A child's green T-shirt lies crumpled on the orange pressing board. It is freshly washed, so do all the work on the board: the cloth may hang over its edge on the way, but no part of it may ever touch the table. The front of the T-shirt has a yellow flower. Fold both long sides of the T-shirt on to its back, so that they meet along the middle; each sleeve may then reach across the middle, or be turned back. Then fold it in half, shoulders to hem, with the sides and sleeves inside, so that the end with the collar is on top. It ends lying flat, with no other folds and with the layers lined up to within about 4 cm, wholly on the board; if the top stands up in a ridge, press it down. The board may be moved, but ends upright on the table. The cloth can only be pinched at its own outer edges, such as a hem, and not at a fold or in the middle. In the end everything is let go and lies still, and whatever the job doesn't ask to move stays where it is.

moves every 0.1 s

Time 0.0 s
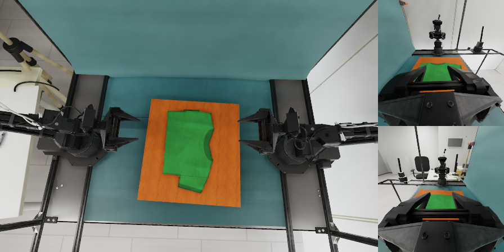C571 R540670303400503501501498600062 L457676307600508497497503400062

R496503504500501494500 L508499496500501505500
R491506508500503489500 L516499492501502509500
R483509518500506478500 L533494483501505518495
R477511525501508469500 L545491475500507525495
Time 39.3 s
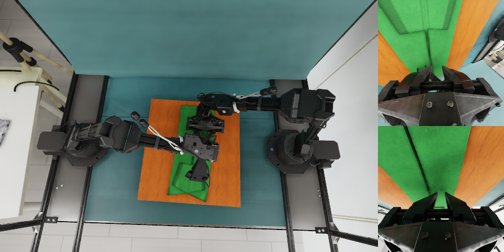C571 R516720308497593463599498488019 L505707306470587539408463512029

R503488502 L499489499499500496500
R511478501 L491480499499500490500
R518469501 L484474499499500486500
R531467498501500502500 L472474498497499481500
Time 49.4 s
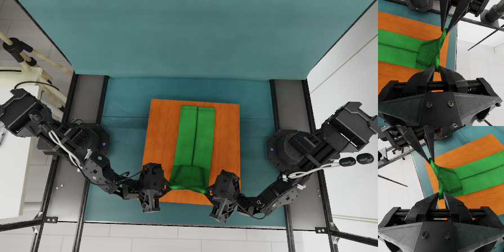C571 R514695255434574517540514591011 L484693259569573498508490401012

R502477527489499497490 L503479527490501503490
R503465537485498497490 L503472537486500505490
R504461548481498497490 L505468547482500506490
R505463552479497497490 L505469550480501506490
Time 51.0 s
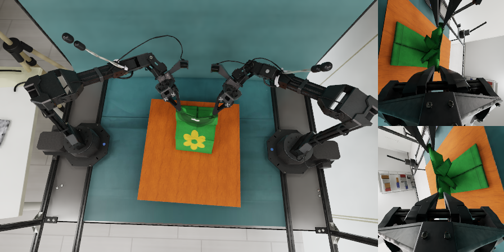C571 R524691326444561443526578557011 L492688332551556435504423437012

R498532537489500503490 L506541536487500500490
R498530531492500503490 L505539530489500500490
R497526524494500504490 L505535522492500500490
R497523520496501504490 L504532518493499500490
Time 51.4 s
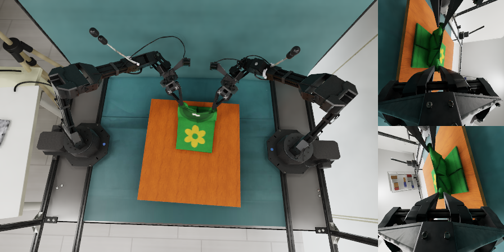C571 R525704336444555438526583550011 L493702343550551430505418444012

R496515515497501503490 L503523512495499499490
R496508511498501503490 L503516509495499499490
R495500506500500503490 L502509504496500499490
R495496503500500503490 L502505500497500499490
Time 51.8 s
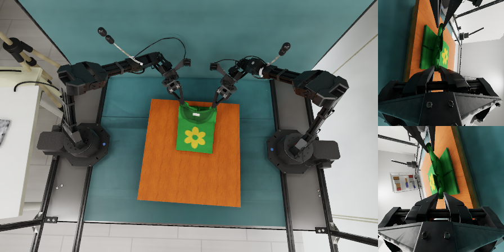C571 R526709339444553437526584548011 L494706346550549429505416446012

R495494501500500503521 L502502498497500499520
R495493501500500503521 L501502498497500500520
R495493501500500503517 L501502498497500500515
R495493501500500503500 L501501498
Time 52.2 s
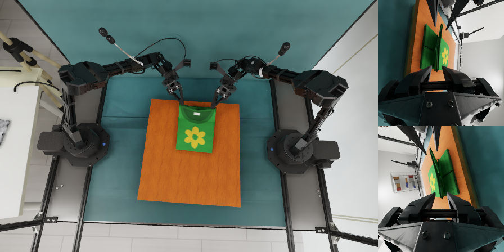C571 R525709340443553437526584548031 L494707346550549428505416446030

R496494500
R498496500
R498497500
hold
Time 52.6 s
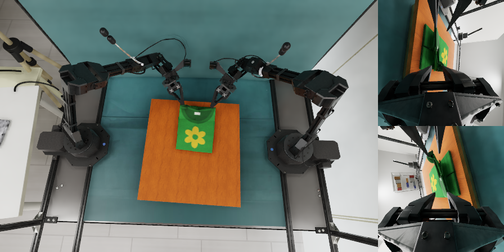C571 R524707340442552437524585547031 L494707346550547428505415448030

hold
hold
hold
R509497501 L491498502
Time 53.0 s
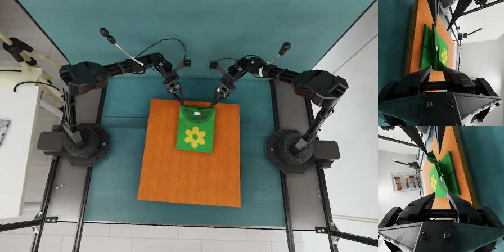C571 R524707340442552437524585547031 L494707346550547428505415448030

R518495503 L483496503
R536486504 L464486504
R552477504 L449475504
R558470499 L443464500
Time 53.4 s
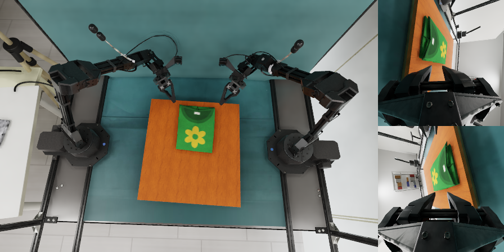C571 R536702341442552437524585547031 L482703348551546427505414449030

R558466495 L442461496
R544472492 L455468493
R533479493 L467477493
R518491494 L482488494
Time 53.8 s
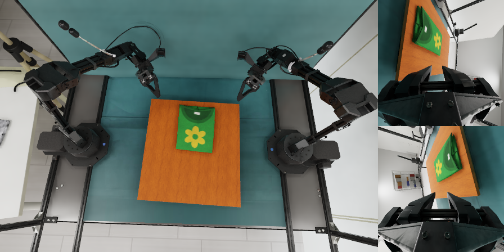C571 R550692341442552437523584548031 L469692348551547428505415448030

R509497495 L490495495
R504501496 L495498496
R503502497 L496499497
R503501497 L496498497
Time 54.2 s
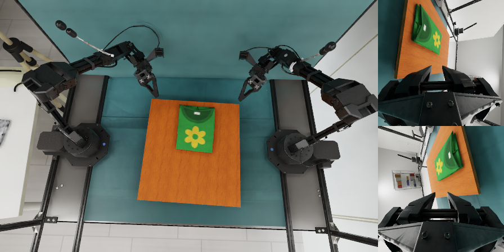C571 R551692340442552437523584548031 L467692347551547428505415448030

R503501497 L496499497
R503501498 L497499498
R502501498
hold
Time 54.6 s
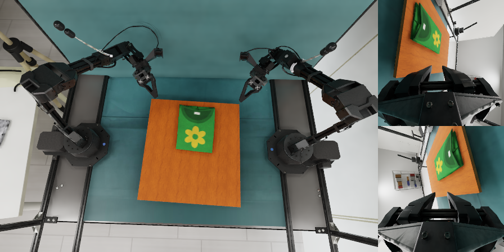C571 R552692339442552437524585548031 L467692347551547428505415448030

hold
hold
hold
hold
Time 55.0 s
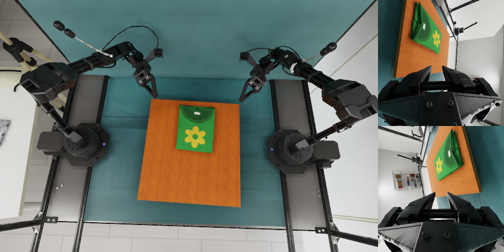C571 R552692339442552437524585548031 L467692347551547428505415448030

hold
hold
hold
hold
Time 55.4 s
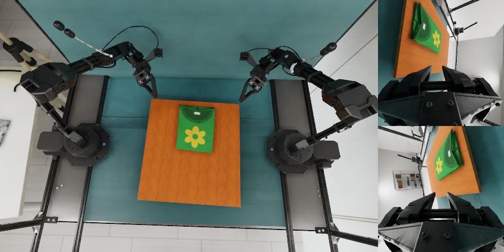C571 R552692339442552437524585548031 L467692347551547428505415448030

hold
hold
hold
hold
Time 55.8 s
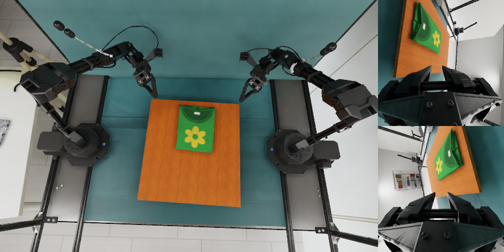C571 R552692339442552437524585547031 L467692347551547428505415448030

done
